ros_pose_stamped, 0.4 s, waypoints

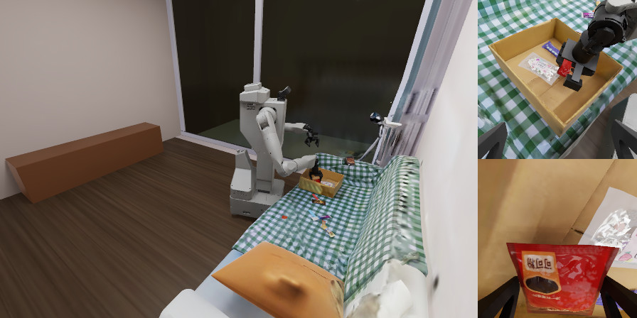R 484 -52 72, 21 -7 -97, 96 19 20, 70. L 427 193 323, 34 -75 -57, -88 -46 9, 89. Base. Camera 314 -1976 1154, -26 86 -43, 96 29 0
right_pose: {position: {x: 0.4839, y: -0.0522, z: 0.0725}, orientation: {x: 0.634, y: 0.765, z: 0.043, w: 0.104}}
right_gripper: {position: 0.0701}
left_pose: {position: {x: 0.4274, y: 0.1930, z: 0.3226}, orientation: {x: 0.769, y: -0.439, z: 0.375, w: 0.274}}
left_gripper: {position: 0.0891}
base: {forward: 0.0000, left: 0.0000, turn_left: 0.000}

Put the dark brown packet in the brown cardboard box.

right_pose: {position: {x: 0.4752, y: -0.0483, z: 0.0643}, orientation: {x: 0.631, y: 0.769, z: 0.037, w: 0.093}}
right_gripper: {position: 0.0859}
left_pose: {position: {x: 0.4275, y: 0.1930, z: 0.3227}, orientation: {x: 0.769, y: -0.438, z: 0.375, w: 0.275}}
